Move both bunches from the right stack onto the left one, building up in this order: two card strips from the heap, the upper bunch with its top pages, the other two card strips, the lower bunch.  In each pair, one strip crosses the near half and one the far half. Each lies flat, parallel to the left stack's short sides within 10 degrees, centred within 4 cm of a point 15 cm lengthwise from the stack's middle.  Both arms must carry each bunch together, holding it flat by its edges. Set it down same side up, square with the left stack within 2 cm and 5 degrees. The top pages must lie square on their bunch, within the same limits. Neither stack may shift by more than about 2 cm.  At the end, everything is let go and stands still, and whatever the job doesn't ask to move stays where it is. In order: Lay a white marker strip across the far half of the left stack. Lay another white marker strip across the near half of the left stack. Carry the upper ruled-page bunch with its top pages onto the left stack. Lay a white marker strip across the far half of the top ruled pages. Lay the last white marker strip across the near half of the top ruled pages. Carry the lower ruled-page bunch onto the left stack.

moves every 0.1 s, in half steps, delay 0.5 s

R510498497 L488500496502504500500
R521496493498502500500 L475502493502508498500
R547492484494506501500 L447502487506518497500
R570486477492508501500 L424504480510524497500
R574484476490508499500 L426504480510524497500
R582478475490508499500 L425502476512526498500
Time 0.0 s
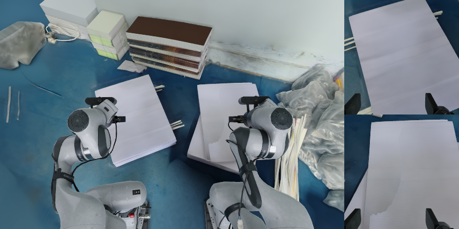C562 R588716359500589545600500499089e575666209 L431716361501588547600499500089e449664211

R586478473488508496500 L423502476514528500500
R594478472486508498500 L415500473514532500500
R580482478488506498500 L430498479512526500500
R582482479488506498500 L428496478512526500500
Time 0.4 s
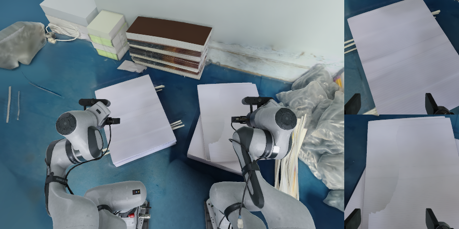C562 R593716356500590544600502496089e574665209 L422717359507587549600496492089e447665210

R586482475486506498500 L425496476510528499500
R593482472484508498500 L415496473510532499500
R580482476486506498500 L432496481506528499500
R582482475486506498500 L430496483506530499500
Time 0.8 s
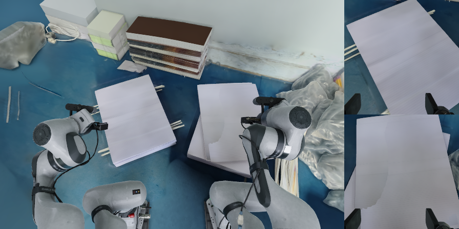C562 R604714353501592540600503491089e572664210 L410718356515583553598495479089e443667208

R584482473486506498500 L423500484506532499500
R593480470486508498500 L412502482506534499500
R580482474488506498500 L425502486504528499500
R582482475486506498500 L421502485504530499500
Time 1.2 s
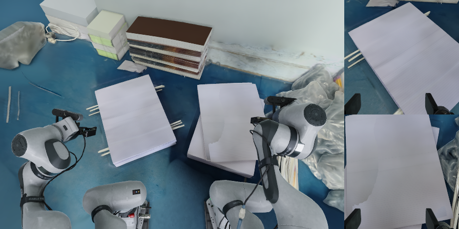C562 R614712350502593536599503486089e571661213 L399718352522579557595496468089e439669207

R584482473486506498500 L418502483504532499500
R591480470484506498500 L410504480506534499500
R578482472486506498500 L420504483504528499500
R572484475488504498500 L427502486504526501500
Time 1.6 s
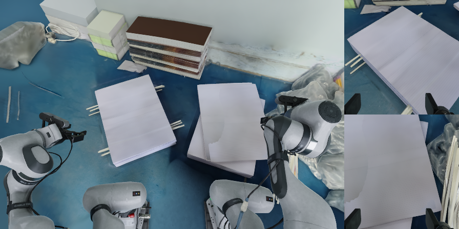C562 R624710347503595532598503482089e571658217 L388718349531576558589497455089e431670208

R563484478488504498500 L439502488502524500500
R559486478488504498500 L445502489500522502500
R553486479490502499500 L449502489500518502500
R547488480490502499500 L455504490500516502500
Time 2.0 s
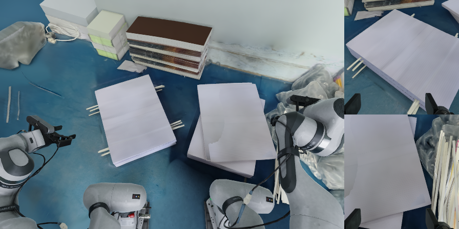C562 R634708344504596528598502478089e572655220 L377719346540572557583498444089e421670210

R541490481492502499500 L463504491500514502500
R537490483492500497500 L469504490498514502500
R534490484492500497500 L471504490498512502500
R533490482492500497500 L471504492498512502500
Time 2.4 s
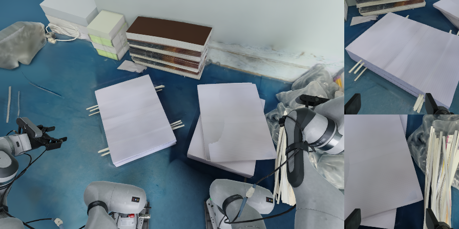C562 R640707342505597525597502476089e573652224 L371719345545570555578499438089e415671212

R533490482494500499500 L471504492498512502500
R530490484494500499500 L475506493498510502500
R524492485 L480506495497508504500
R520492487 L486506496496506503500
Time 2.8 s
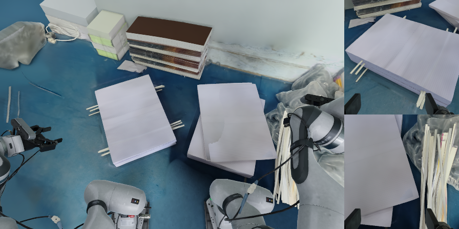C562 R643706341505597523597501474089e573651226 L366719344548569555575500434089e410672214

R516494488 L491504495496506503500
R516494488 L493504495496506503500
R514494488 L491504495496506503500
R513494490 L492504497496504501500
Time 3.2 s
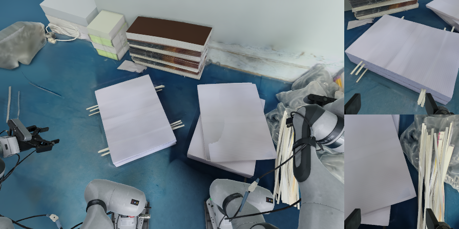C562 R646706340505597522596501473089e574650227 L363719343550568554573500432089e408673215

R509496493 L494504499
R504498497 L496504499
hold
hold
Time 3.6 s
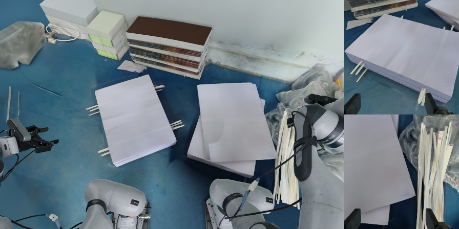C562 R647706340505598521596501473089e574650228 L363719343550568553572501431089e407673215

hold
hold
hold
R502510498
